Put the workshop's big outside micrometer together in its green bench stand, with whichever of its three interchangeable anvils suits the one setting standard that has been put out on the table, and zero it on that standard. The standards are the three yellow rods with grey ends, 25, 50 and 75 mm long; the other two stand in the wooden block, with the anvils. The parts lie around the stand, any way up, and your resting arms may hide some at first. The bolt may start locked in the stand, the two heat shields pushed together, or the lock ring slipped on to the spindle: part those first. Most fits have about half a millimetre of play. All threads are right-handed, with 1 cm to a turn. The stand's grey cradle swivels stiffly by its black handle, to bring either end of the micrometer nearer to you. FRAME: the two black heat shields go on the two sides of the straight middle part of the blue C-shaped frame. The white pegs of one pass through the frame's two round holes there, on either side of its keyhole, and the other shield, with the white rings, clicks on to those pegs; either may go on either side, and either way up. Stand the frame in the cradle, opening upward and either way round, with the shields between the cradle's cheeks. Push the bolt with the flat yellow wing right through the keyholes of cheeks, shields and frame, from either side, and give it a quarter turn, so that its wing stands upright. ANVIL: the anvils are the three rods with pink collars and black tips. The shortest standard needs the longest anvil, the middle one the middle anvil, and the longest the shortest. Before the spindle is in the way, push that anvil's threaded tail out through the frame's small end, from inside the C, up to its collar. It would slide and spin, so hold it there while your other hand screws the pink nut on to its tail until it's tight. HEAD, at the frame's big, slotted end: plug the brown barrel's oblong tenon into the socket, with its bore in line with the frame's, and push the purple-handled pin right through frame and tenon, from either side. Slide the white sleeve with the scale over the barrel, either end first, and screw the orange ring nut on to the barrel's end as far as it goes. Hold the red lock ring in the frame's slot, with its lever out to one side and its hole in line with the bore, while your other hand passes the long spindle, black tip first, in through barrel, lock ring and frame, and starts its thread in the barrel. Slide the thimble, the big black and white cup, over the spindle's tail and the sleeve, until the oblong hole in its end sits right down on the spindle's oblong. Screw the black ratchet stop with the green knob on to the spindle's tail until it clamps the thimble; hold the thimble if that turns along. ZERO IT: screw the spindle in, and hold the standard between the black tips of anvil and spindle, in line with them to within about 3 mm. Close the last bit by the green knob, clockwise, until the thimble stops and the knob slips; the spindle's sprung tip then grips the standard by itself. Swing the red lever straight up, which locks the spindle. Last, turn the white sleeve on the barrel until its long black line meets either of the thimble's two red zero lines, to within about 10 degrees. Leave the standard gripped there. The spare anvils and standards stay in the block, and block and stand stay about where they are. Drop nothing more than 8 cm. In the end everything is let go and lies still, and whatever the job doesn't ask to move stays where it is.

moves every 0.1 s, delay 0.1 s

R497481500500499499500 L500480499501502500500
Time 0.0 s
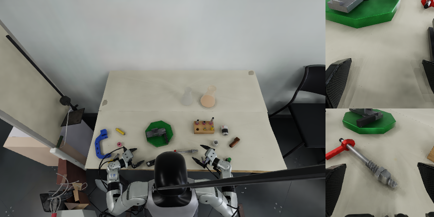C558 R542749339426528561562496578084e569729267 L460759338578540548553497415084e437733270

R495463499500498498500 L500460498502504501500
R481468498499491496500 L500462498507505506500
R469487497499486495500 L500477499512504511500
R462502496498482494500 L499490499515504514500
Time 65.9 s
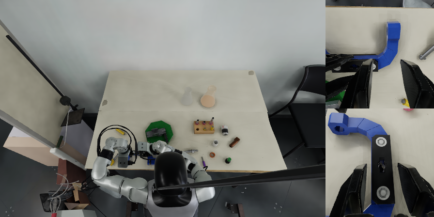C558 R458756341424565505501494600036e530728317 L444746332496600499400496504032e426698299

R545461499499508500500
R549464497497513501500
R547473499497517502500
R543479501498518501500
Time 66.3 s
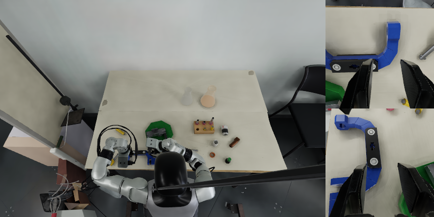C558 R473744343425564513512493599036e540728318 L444746332496600499400496504032e426698299

R532487502498515501500
R533490504498516500500
R536491505498519500500
R538492505497522499500
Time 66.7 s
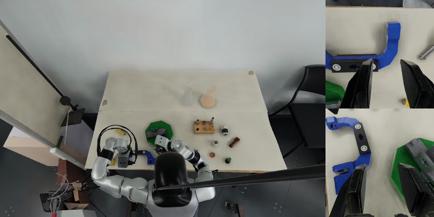C558 R485738345428563529532493594036e545728316 L444746332496600499400496504032e426698299

R532492496495520501500
R529493496495520503500
R527496498495520503500
R524501502496521502500e524492491
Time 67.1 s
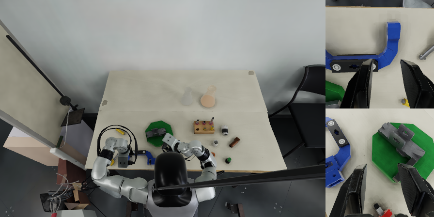C558 R496734347437562547555493583036e554725316 L444746332496600499400496504032e426698299

R521504503496522501500e525490492
R514509502496522501492
R510512501496521502492
R509516503496522501500
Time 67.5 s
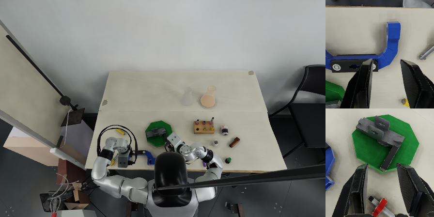C558 R502735349451562561575495565031e560724314 L444746332496600499400496504032e426698299

R508518504497522501500e496510494
R505522506497523500500e491512494
R504524507498524499500
R502519505498516499500
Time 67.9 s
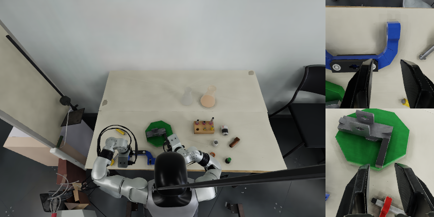C558 R503740350465562570590499545029e558728311 L444746332496600499400496504032e426698299

R503517504499512498500
R501517503499509498500
R498517502498509498500
R500515502499508498500
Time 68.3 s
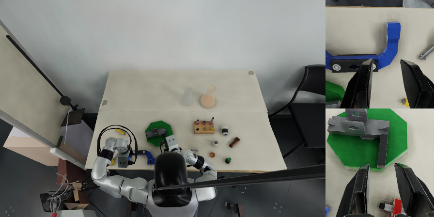C558 R501744352475562574595501532029e552732310 L444746332496600499400496504032e426698299

R500514502498506498500
R501514501498506498500
R499513501498505498500
R499513500499505498500
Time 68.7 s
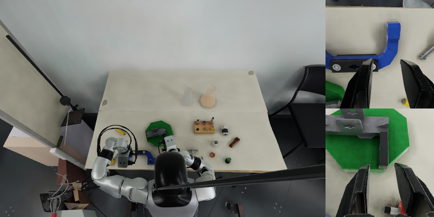C558 R500747352480563575597501526029e549734309 L444746332496600499400496504032e426698299

R501512500499504498500
R502509499499503498500
R503507499
R502506498
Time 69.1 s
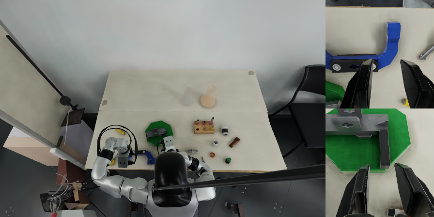C558 R499749353483562576598500522029e548735308 L444746332496600499400496504032e426698299

R503506498
R503506499
R502504499
R502503500
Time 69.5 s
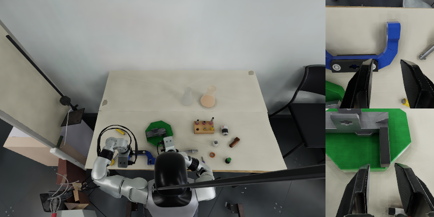C558 R500750353484563576598500521029e548735308 L444746332496600499400496504032e426698299

hold
hold
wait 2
R500506505
R501512511499500500500
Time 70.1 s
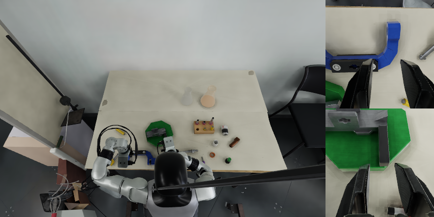C558 R500750353484564576598499521029e548735308 L444746332496600499400496504032e426698299

R500516516
R499516518
R499508513500500500472
R499502507500500500472
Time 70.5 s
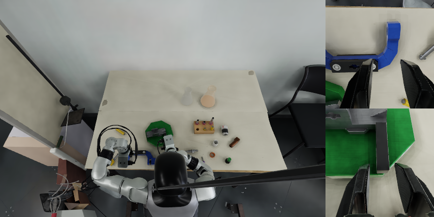C558 R500756357485565574598499521021e548735308 L444746332496600499400496504032e426698299

R499498503500500501486
R499498503501500500487
R499498503501500500487
R500498503
R503497506501494500490
R506497508501488500490
R507497510500484500490
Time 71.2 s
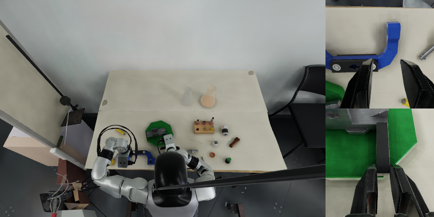C558 R500757358481565574597499526014e550734309 L444746332496600499400496504032e426698299

R507497510500483500490
R507497511500483500490
R506497511501483500490
R506497512501483500490
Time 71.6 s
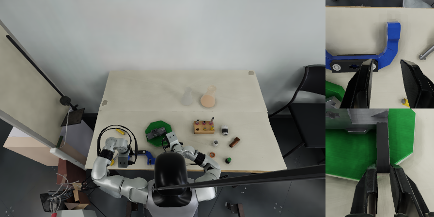C558 R503757361466565568589499545014e558728311 L444746332496600499400496504032e426698299

R505497512501483500490
R504497512501483500490
R504497513501483501490
R503497513501483501490
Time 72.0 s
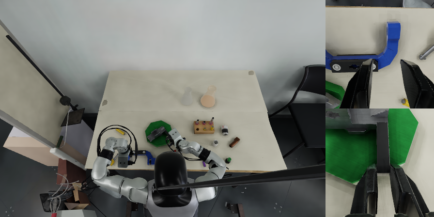C558 R505757365453565559578499563014e562722313 L444746332496600499400496504032e426698299

R502497513501483501490
R501497513501483501490
R501497513501483501490
R500497513501484501490
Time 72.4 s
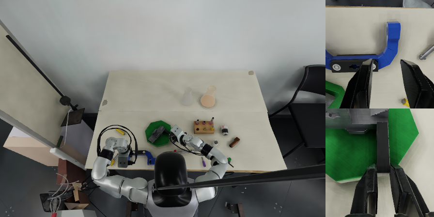C558 R507757368442565548563499578014e564717316 L444746332496600499400496504032e426698299

R499497511501486501490
R499497510501488501490
R498496510501489501490
R498496510501489501490
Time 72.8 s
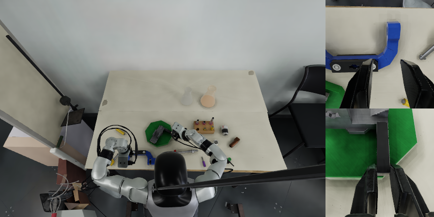C558 R507757372434565537549500587014e562714319 L444746332496600499400496504032e426698299

R497496510501489501490
R497496507501493501490
R498497504501497501490
R497496502500499501515
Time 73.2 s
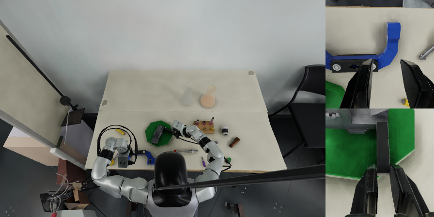C558 R507757374430565530539500592014e558713321 L444746332496600499400496504032e426698299

R497496502500499501515
R497496502500500501512
R499495503
R499495503
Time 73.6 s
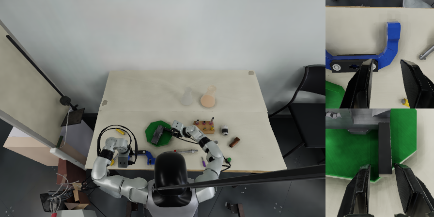C558 R507757374430565529538500592028e558713322 L444746332496600499400496504032e426698299

R499495503
R499496503
R499497502
hold
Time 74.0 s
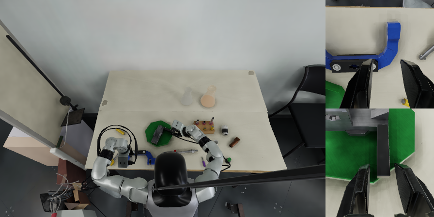C558 R507757374430565529539500592028e558713322 L444746332496600499400496504032e426698299

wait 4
R509490495
R518480491
R514482491500500500500
R505492492498500499500
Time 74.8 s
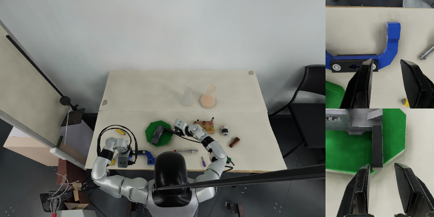C558 R511752374431565531539498592028e561711321 L444746332496600499400496504032e426698299

R500500495497500498500
R502501498497501497500
R501500499497501496500
R500502498497501495500
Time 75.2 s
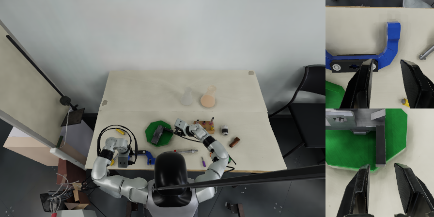C558 R511750372432568529539499592028e563709321 L444746332496600499400496504032e426698299

R499502498495501492500
R498502498494501489500
R500503498495501491500
R504505498497501495500
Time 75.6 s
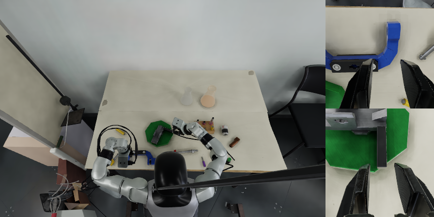C558 R510749372439575527539498592028e561706323 L444746332496600499400496504032e426698299

R504505499
R503503500
R502502501
R502502500
R502502501
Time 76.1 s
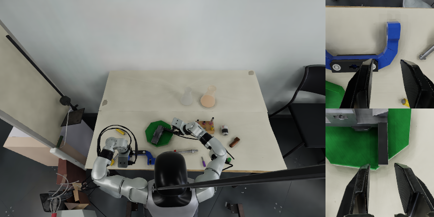C558 R511750372441576526539499592028e560706323 L444746332496600499400496504032e426698299

hold
hold
hold
hold
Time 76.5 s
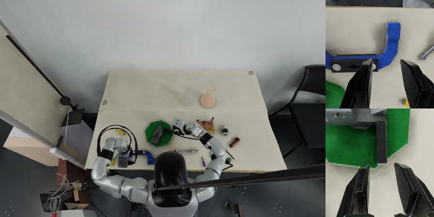C558 R511750372442577526540499592028e560706323 L444746332496600499400496504032e426698299

R495507502
R491513504499501500500
R494511504
R497511504
R497510504
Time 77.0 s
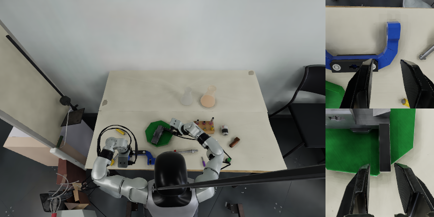C558 R508753373441577525540500592028e557707324 L444746332496600499400496504032e426698299

R494511504
R498508503
R500505502500501499472
R501503500500500499472
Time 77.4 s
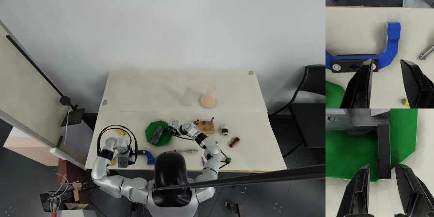C558 R506756374441577526540500591021e554709325 L444746332496600499400496504032e426698299

R500502499500500499486
R500502499500500499487
R500502499500500499487
R500502499
R500502502500496499490
R500502505500491500490
R500502505500491500490
